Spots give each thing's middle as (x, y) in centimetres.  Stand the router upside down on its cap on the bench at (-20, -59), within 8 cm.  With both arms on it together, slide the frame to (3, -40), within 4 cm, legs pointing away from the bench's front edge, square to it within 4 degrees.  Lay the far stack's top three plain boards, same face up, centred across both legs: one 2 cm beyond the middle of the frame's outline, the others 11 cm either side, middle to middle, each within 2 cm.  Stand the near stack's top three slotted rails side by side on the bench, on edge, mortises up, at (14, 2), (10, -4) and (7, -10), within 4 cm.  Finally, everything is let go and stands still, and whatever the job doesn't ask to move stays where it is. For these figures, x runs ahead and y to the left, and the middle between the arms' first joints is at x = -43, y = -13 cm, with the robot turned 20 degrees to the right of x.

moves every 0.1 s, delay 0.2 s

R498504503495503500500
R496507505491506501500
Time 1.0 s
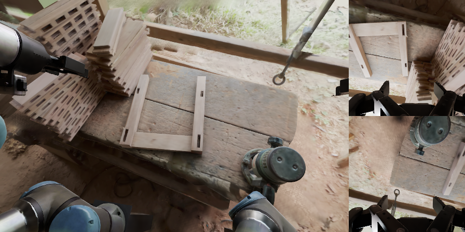C559 R601589310509587548401503512088 L423589338508587548401500517088

R493513510483511502500
R492516512479515502500
R489520515474518503500
R488521515472519503500
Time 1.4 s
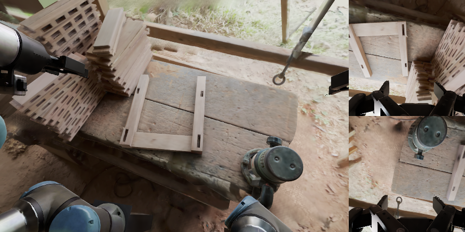C559 R599593313512595529403505524088 L423589338508587548401500517088

R487523516471519502500
R487523516471519501500
R484527514472518496500
R483530512472517492500
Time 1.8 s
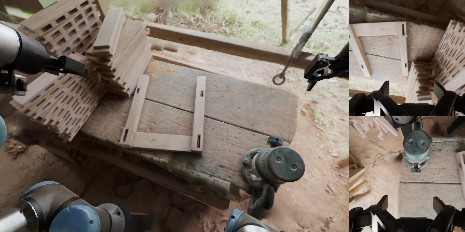C559 R595601318511599495410512541088 L423589338508587548401500517088

R479536507473513484500
R479538504475511480500
R477539499478505474500
R478539497481502472500
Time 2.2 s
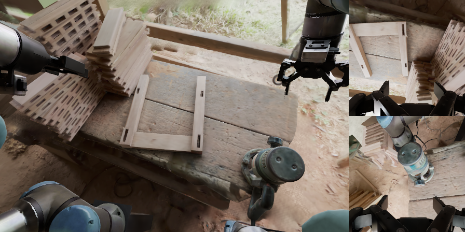C559 R589612321519589458423540550088 L423589338508587548401500517088

R478538494483497470500
R479538492485495469500
R480540491486493469500
R482543490488492469500
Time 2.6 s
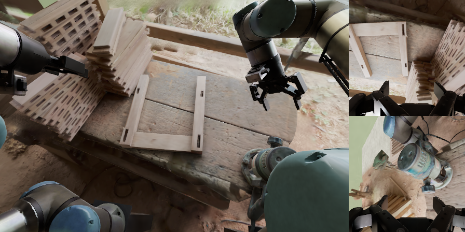C559 R581626320546564438445575537088 L423589338508587548401500517088

R487550489491489469500
R491554487493485469500
R497556486496482473500
R501554486499481477500
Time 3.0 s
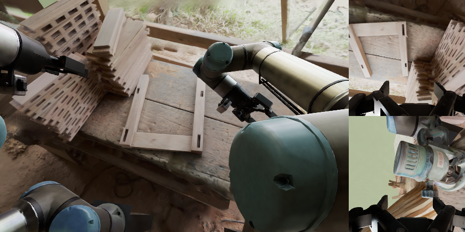C559 R575646315576526440481597518088 L423589338508587548401500517088

R503542489501485484500
R503532493501488489500
R502516497500494495500
R501507499500497498500
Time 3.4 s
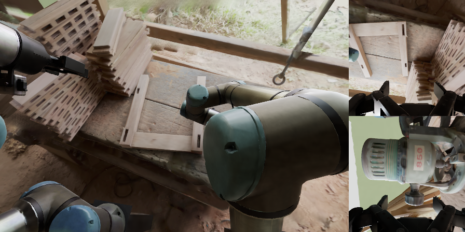C559 R575662311590506457501599515088 L423589338508587548401500517088

hold
hold
hold
R508501497500500500474
R516503493500499499474
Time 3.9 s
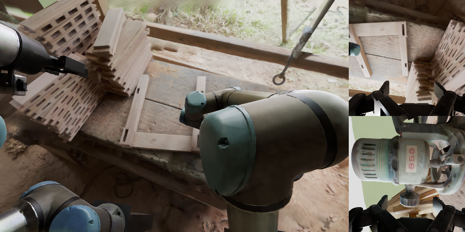C559 R576664311591504459502599515088 L423589338508587548401500517088

R524503490501499499475
R525502490501498499491
R525501489
R523501489
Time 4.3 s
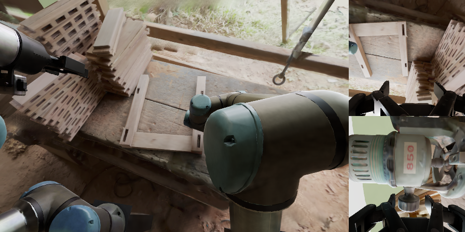C559 R581665308592503460503599516061 L423589338508587548401500517088

R521500490
R519500492
R511500493
R503500494
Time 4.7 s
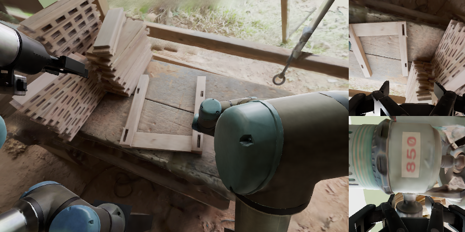C559 R590665304592503461503599516062 L423589338508587548401500517088

R498500496
R498500497
R499500497
R499500497
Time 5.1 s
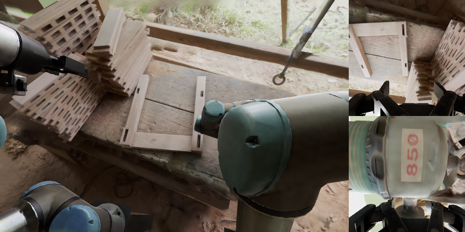C559 R591666303592503461503599516062 L423589338508587548401500517088

R499500497500501500460
R499500497500501500460
R499500497499501500460
R500499499499500500460
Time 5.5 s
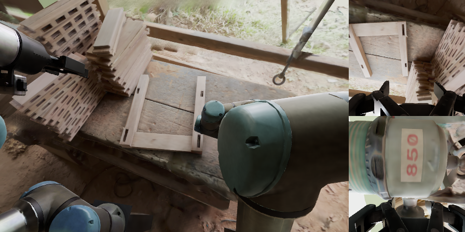C559 R591666303592504461503599517054 L423589338508587548401500517088

R500500500499500500470
R500500500500500500477
R500500500500500500477
R500500500500500500477
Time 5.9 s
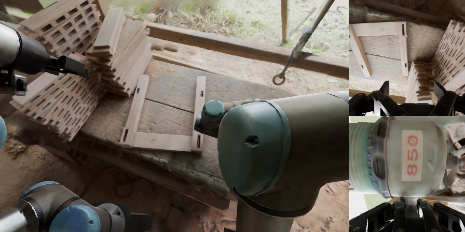C559 R591665303592503461503599516023 L423589338508587548401500517088

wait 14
R500496500
R500492501
R500489502
R500488503
R501480505
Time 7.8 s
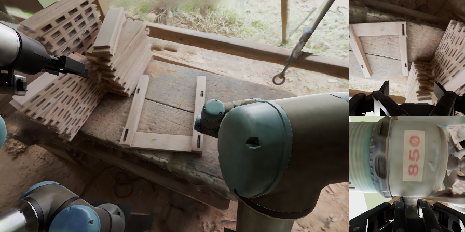C559 R591664303592503461503599516024 L423589338508587548401500517088

R501472506
R502462509
R501459510500501499490
R501456509504504496490
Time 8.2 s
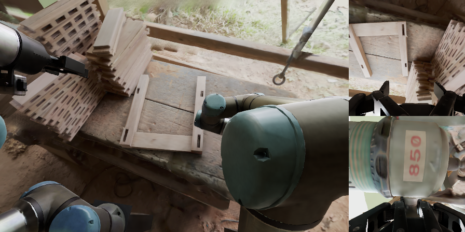C559 R591657305592503461503598517024 L423589338508587548401500517088

R500457506507507493490
R500464501510510490490
R499471498510511489490
R499477496511512488490
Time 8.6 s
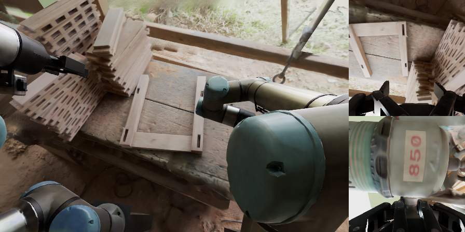C559 R591643308590501456511597523024 L423589338508587548401500517088

R498477496511512489490
R499477497511512488490
R498477497511512489490
R499477497511512488490
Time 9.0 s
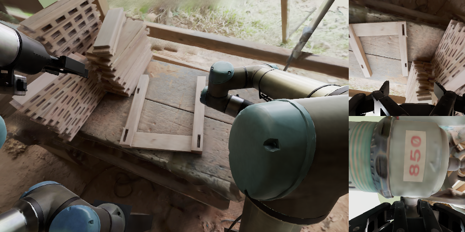C559 R591634307582496442529589535024 L423589338508587548401500517088

R498477496511512489490
R498477496511512488490
R498477496511512489490
R498477497511512488490
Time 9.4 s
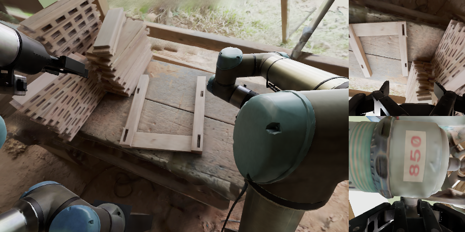C559 R590627306571494430548577542024 L423589338508587548401500517088

R499477497511513489490
R498476497511512488490
R499477497511512489490
R498478497510510490490
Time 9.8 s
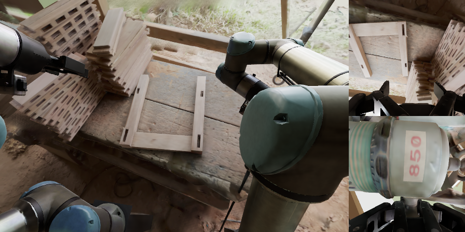C559 R590620305558496419565562543024 L423589338508587548401500517088

R499481497508509492490
R499488497504505495490
R500493498501502498490
R500495499
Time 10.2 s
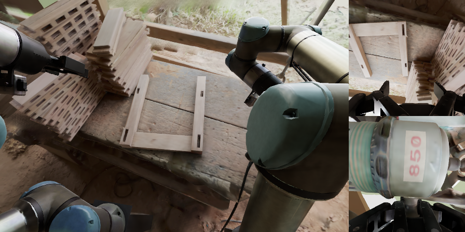C559 R589614305547500412578548541024 L423589338508587548401500517088

R500495499
R500495499
R500496499
R500496499
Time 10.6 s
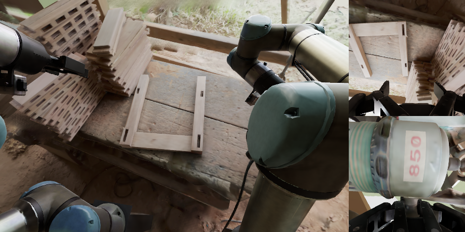C559 R589613305546500411578547540024 L423589338508587548401500517088

R500496499
R500496499
R500496499
R500496499
R500496499
R500496499
R500496499502500497490
R500496499503500494490
R500496499504500492490
R500496499504500492490
R500496499504500492490
R500496499504500492490
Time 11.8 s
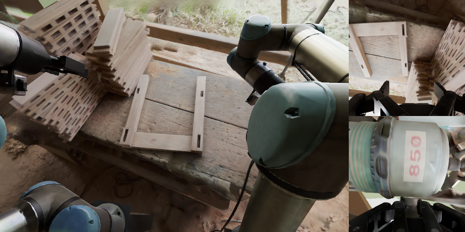C559 R589613305546500411582539542024 L423589338508587548401500517088

R500496499504500492490
R500496499504500492490
R501496499504500492490
R501496499504500492490
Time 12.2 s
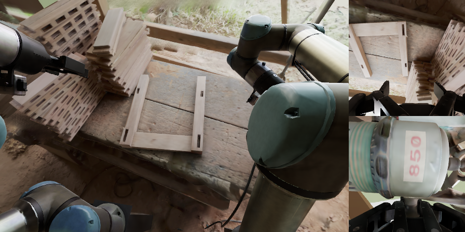C559 R589613305546500411585528544024 L423589338508587548401500517088

R501496499504500492490
R500496499504499492490
R500496499504499492490
R500496499505500492490
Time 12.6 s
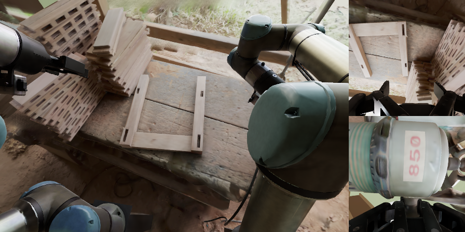C559 R589613305546500411588517545024 L423589338508587548401500517088

R500496498505500492490
R500496498505500492490
R500500500500500500490
R500500500
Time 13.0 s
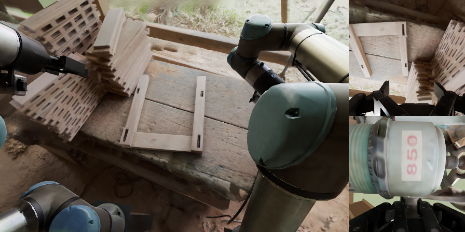C559 R589614305546500411589507546023 L423589338508587548401500517088

R499503501498500504490
hold
R500497499
R500497499
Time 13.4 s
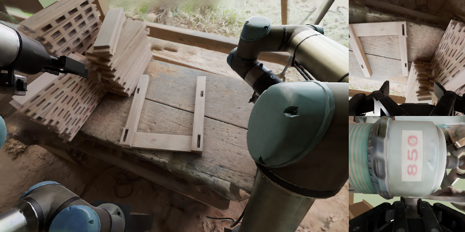C559 R589615305546501411589506546023 L423589338508587548401500517088

R500497499
R500497499
R500497499
R500497499
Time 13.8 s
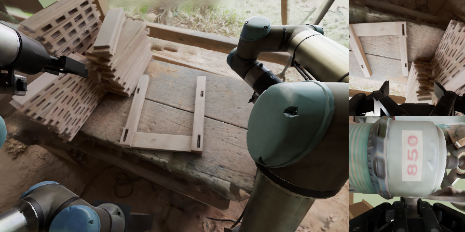C559 R589615305546501411589506546023 L423589338508587548401500517088

R500497499
R500497499
R500497499
R500497499
R500497499501500497490
R500497499503500494490
R500497499504500492490
R500497499504500492490
R500497499504500492490
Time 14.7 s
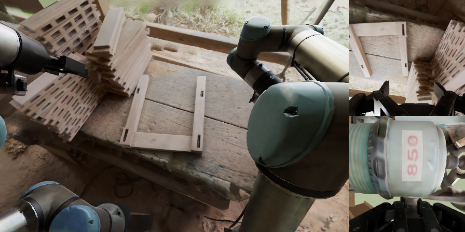C559 R589615305546501411589500546023 L423589338508587548401500517088

R500497499504500492490
R500497499504500492490
R500497499504500492490
R501497499504500492490
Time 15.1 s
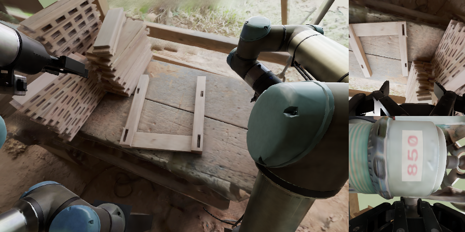C559 R589615305546501411588489546023 L423589338508587548401500517088

R501497499504500492490
R500497499504500492490
R500497499504500492490
R500497499504500492490
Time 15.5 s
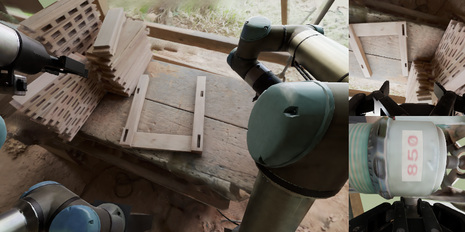C559 R589615305546501411587478545023 L423589338508587548401500517088

R500497499504500491490
R500497499504500491490
R500497499504500492490
R500497499504500492490
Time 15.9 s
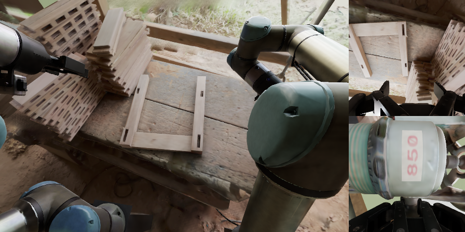C559 R589615305546501411584466543023 L423589338508587548401500517088

R500497499504500492490
R500497499504500492490
R500497499504500492490
R500497499504500492490
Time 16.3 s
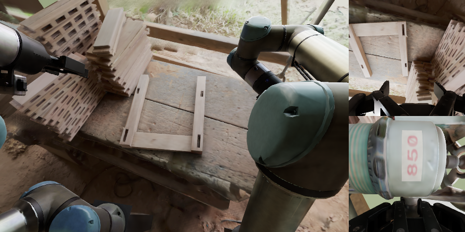C559 R589615305546501411580456541023 L423589338508587548401500517088

R500497499505500491490
R500497499504500492490
R500496499504500492490
R500496499504500492490
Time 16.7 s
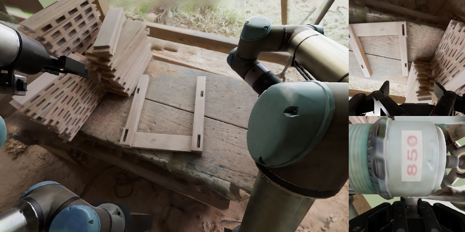C559 R589615305546501411575445538023 L423589338508587548401500517088

R500496499504500491490
R500496499505500492490
R500500500500500500490
R500500500
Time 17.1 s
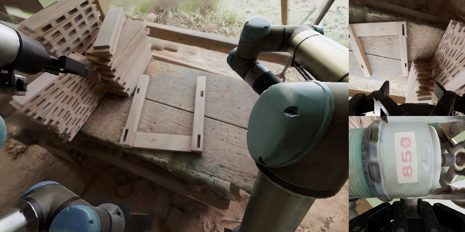C559 R589616305546501411570438535024 L423589338508587548401500517088

R499504500497500505490
hold
R500497499
R500497499
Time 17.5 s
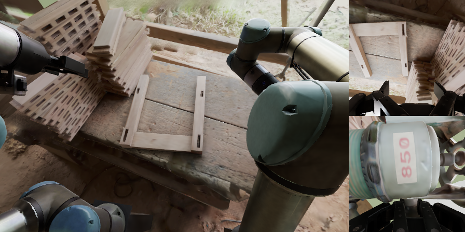C559 R589617306546501411570438535024 L423589338508587548401500517088

R500497499
R500497499
R500497499
R500497499
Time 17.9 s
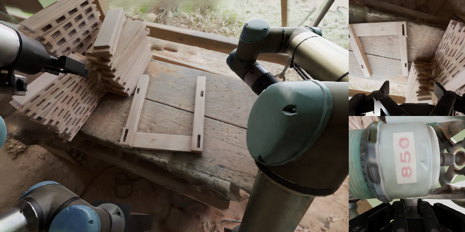C559 R589617306546501411570438535024 L423589338508587548401500517088

R500497499
R500497499
R500497499
R500497499
R500497499502500497490
R500497499503500494490
R500497499504500492490
R500496499504500492490
R500496499504500492490
R500496499504500492490
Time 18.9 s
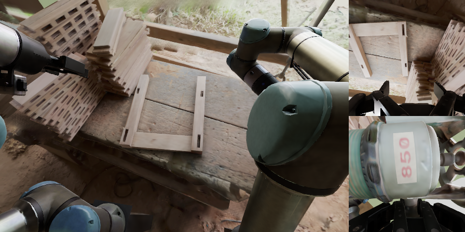C559 R589618306546501411565431532024 L423589338508587548401500517088

R500496499504500492490
R500496499504500492490
R500496499504500492490
R500496499504500492490
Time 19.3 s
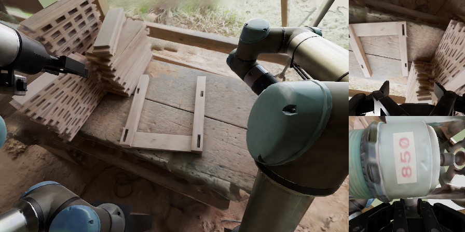C559 R589618306546501411559424529024 L423589338508587548401500517088

R500496499504500492490
R500496499504500492490
R500496499504500492490
R500496499504500492490
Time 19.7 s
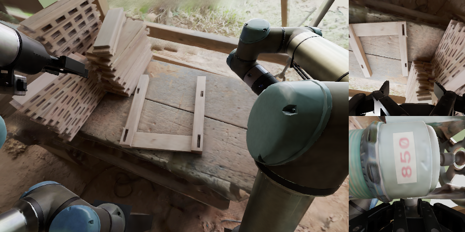C559 R589618306546501411551418525024 L423589338508587548401500517088

R500496499504500492490
R500496499504500492490
R500496499503500495490
R500496499
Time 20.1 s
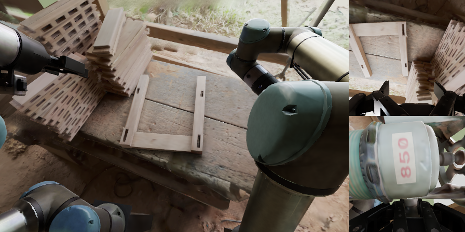C559 R589618306546501411542412521024 L423589338508587548401500517088

R500496499
R500496499
R500496499
R500496499
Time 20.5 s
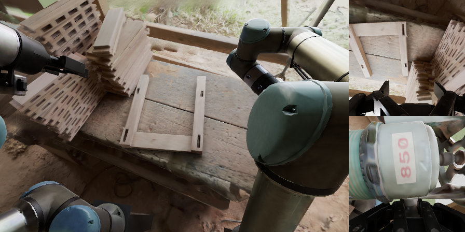C559 R589618306546501411540410519024 L423589338508587548401500517088

R500496499
R500496499
R500496499
R500496499
